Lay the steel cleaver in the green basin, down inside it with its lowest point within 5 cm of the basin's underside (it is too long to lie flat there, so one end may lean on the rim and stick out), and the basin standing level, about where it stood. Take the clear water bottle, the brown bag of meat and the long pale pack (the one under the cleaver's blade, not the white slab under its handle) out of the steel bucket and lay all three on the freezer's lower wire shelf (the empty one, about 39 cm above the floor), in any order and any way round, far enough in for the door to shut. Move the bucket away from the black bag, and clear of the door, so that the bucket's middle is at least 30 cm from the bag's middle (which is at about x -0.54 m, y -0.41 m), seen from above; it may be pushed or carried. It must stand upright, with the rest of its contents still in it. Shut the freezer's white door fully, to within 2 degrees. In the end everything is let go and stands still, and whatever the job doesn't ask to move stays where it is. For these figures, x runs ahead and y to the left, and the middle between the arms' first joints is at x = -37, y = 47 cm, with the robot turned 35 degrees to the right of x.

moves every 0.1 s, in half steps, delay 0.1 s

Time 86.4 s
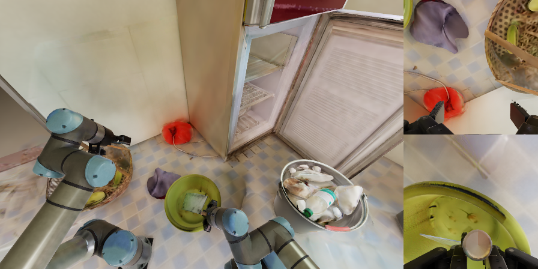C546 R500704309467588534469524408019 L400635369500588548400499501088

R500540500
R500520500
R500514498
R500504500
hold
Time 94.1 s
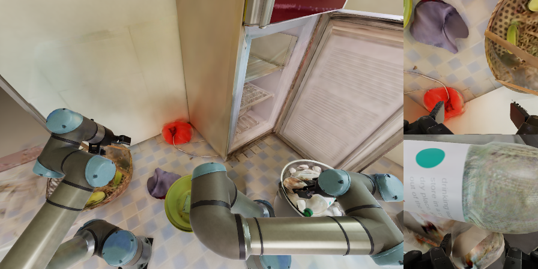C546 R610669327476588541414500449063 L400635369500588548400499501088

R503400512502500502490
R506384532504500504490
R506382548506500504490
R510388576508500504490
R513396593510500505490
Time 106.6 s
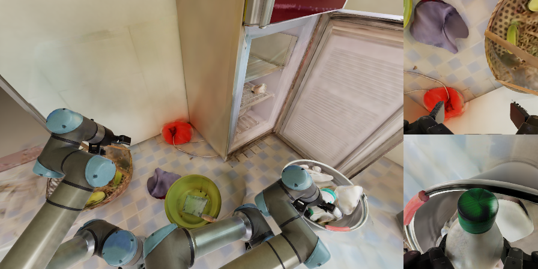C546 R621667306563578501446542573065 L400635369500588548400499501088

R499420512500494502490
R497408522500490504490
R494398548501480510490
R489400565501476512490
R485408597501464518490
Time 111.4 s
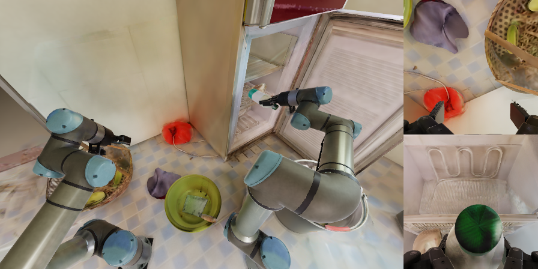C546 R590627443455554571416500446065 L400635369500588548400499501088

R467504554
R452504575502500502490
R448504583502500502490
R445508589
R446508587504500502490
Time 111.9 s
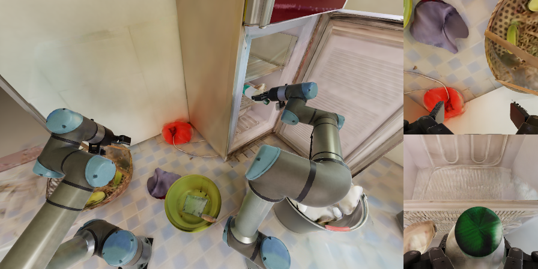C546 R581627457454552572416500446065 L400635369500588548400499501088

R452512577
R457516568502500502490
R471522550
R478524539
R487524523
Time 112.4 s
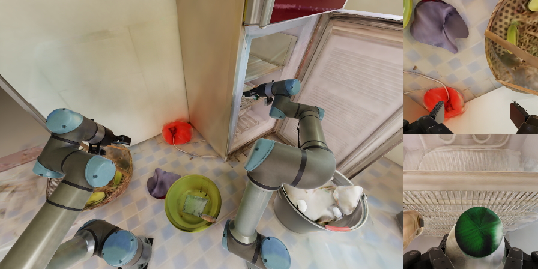C546 R571630473453550573416500446065 L400635369500588548400499501088

R491522516
R496516506
R500514504
R502508500
R502506500
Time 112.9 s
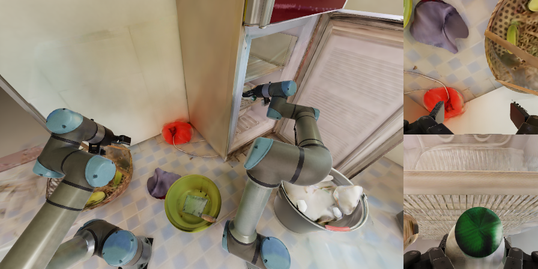C546 R569633475453550573416500446065 L400635369500588548400499501088

R502506500
R502504500
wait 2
R500502500500500500514
R500500500500500500512
R500500500500500500512
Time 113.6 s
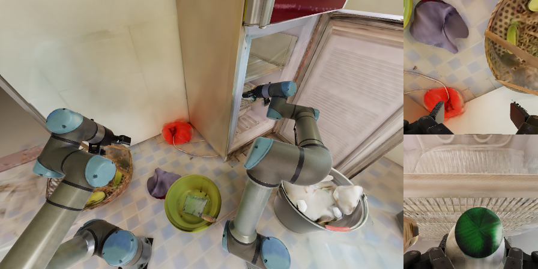C546 R569633475453550573416500446067 L400635369500588548400499501088

R500500500500500500506
hold
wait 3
R504498496
R507494490
R517488471
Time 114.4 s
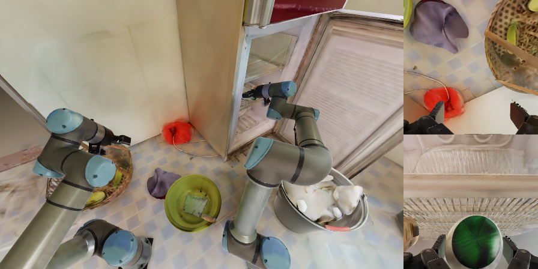C546 R570633475453550573416500446076 L400635369500588548400499501088

R524484459
R541478434
R552476419
R565474397
R570476388
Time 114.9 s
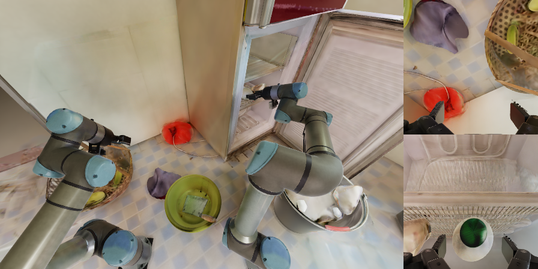C546 R578629462453550573416500446076 L400635369500588548400499501088

R576482378498496496494
R576490376498494492494
R576500374493488486485
R576508374491486482490
R576516372489482477482
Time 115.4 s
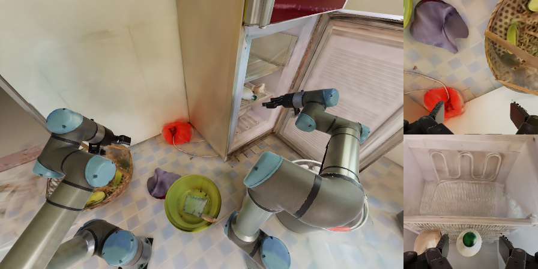C546 R595627435453555569418503442065 L400635369500588548400499501088

R578520372489480475491
R578524372487478473487
R578524372487476475500
R576524372487476475500
R576524372485476477500
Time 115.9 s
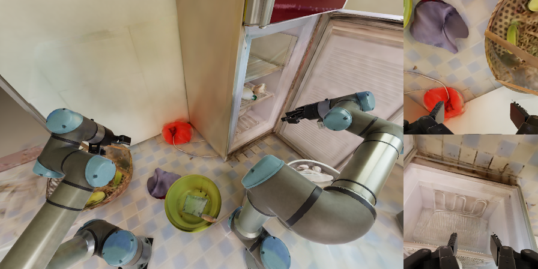C546 R612632406455570555431511429048 L400635369500588548400499501088

R576524372485474477500
R576524372485474477500
R576524372485472477500
R576524372483474479500
R578524372483472479500
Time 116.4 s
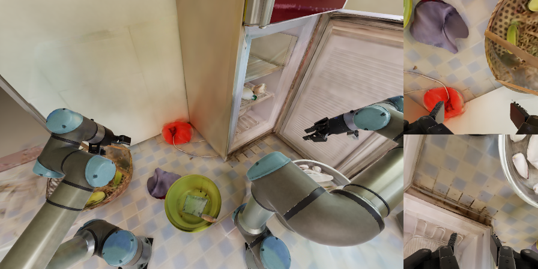C546 R629638377459584537449512415048 L400635369500588548400499501088

R578526372483472481500
R576526376485472483500
R572526378487474487500
R561524399489480489500
R552520415491484490500
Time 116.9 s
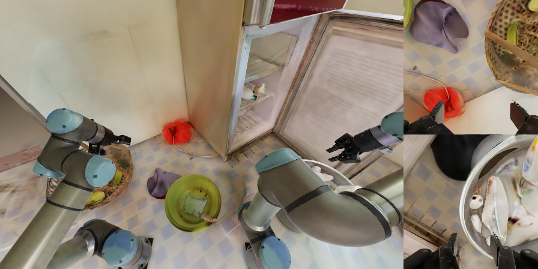C546 R646643349466592518469508405048 L400635369500588548400499501088

R533516444494490494500
R524510461496494498500
R509506484
R504504492
hold
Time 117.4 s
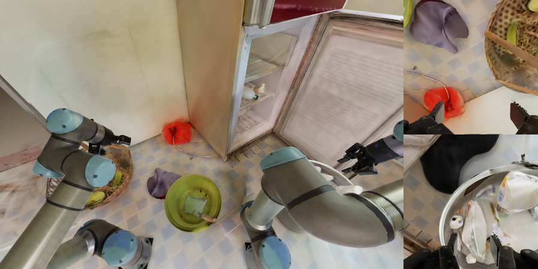C546 R653646339468594513475505403048 L400635369500588548400499501088

hold
R498508500
R498518500
R494540502500498500500
R492556504
R488578507
R490588505
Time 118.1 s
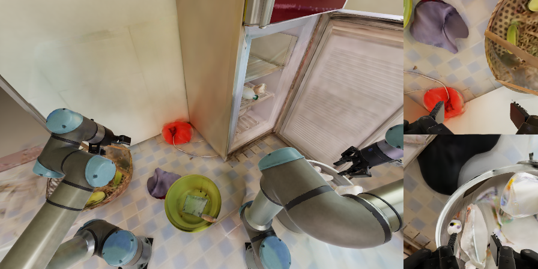C546 R652654339468594513476505403048 L400635369500588548400499501088

R490586505
R492576504
R492556504
R494542502
R496524500
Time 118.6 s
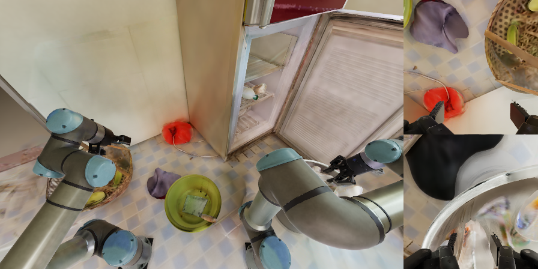C546 R650670340468594513476505403048 L400635369500588548400499501088

R498514500
R498506500500498500460
R498502500500498500460
R498500500500498500460
R498500500500500500469
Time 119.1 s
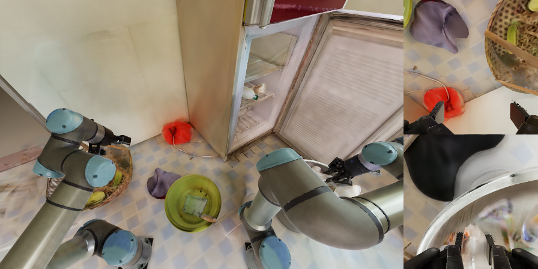C546 R650673340468594512477505403032 L400635369500588548400499501088

R498500500500500500468
R498500500500500500468
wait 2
R500494500
R500488500
R500466500
R502448502
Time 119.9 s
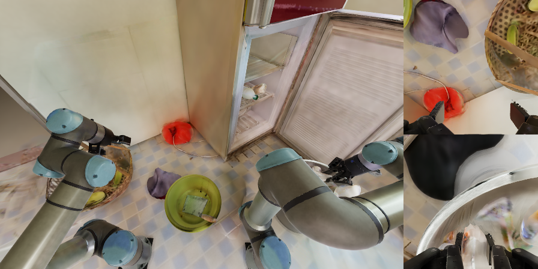C546 R650672340467594512477505403032 L400635369500588548400499501088

R498420504500502500490
R496404508502506500490
R481390523502512502490
R470390538504516502490
R449400559504520504490
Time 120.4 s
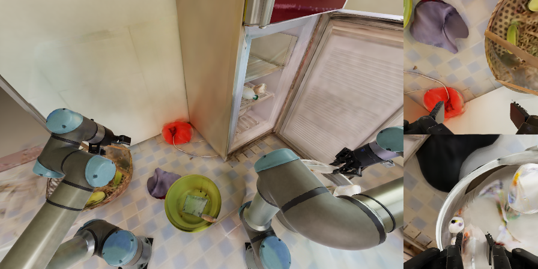C546 R648653342467593515473505404032 L400635369500588548400499501088

R438410571504524504490
R421430590504526506490
R413440599504528506490
R407458605506526508490
R407466605506526508490
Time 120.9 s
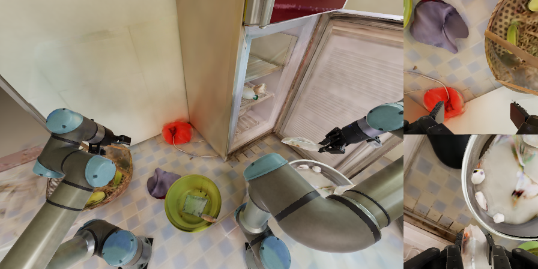C546 R631636361467591524455507411032 L400635369500588548400499501088

R403482607506526508490
R399490609504528508490
R400496611505528510490
R402498611505526510490
R400498611505526512490
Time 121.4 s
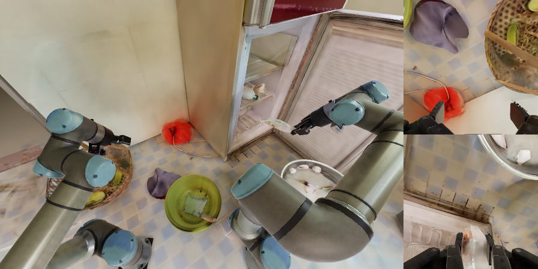C546 R609632385467588534436506423032 L400635369500588548400499501088

R400500611505526512490
R402500613505526512490
R404500613507524512490
R410500613505522512490
R414500611505520512490
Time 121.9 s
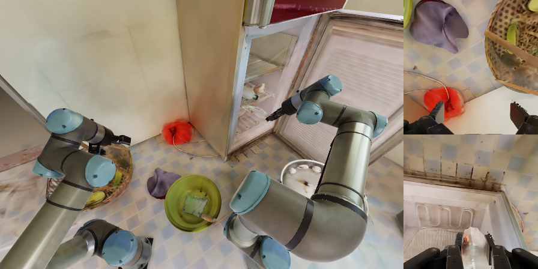C546 R587632410468584544422503437032 L400635369500588548400499501088

R431500598502516508490
R444498583502512506490
R467498556502508502490
R476498539
R491498518
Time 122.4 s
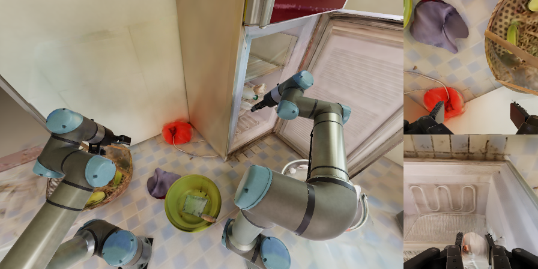C546 R574632429468581549416500446032 L400635369500588548400499501088

R497498510
hold
hold
R498496508502500502490
R493494512506500504490
R481494529512500509490
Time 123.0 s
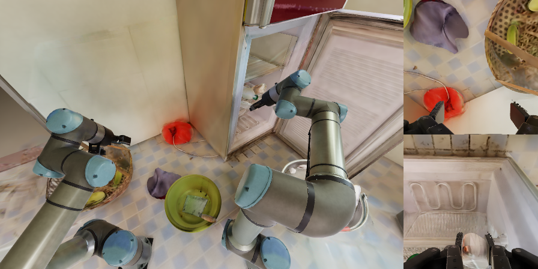C546 R573632431468580550416500446032 L400635369500588548400499501088

R472496541517500511490
R461500560517500513490
R455506568517500511490
R454516570512500509490
R455520566510500505490
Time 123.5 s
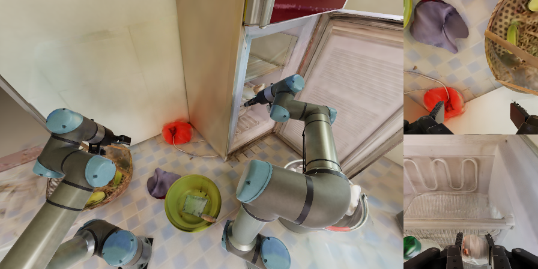C546 R565632443462571559416500446032 L400635369500588548400499501088

R465524552502500502490
R472522541498500498490
R485520525494500496490
R489518517494500496490
R496512506
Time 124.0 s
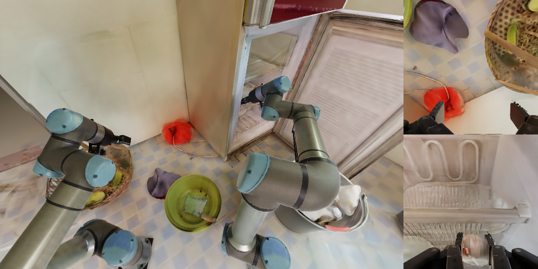C546 R559637452462571560416500446032 L400635369500588548400499501088

R498510504
R500504500
R500504500
hold
hold
R500502500498500500519
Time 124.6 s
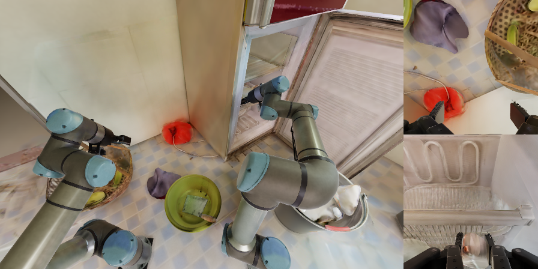C546 R558638453462571559416500446032 L400635369500588548400499501088

R500500500498500500519
R500500500500500500519
R500500500500500500512
hold
hold
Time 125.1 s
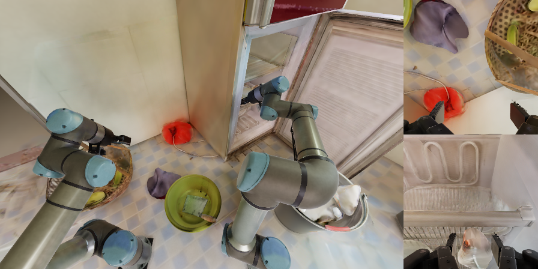C546 R558638453462572559416499446051 L400635369500588548400499501088

hold
hold
hold
hold
R504496496
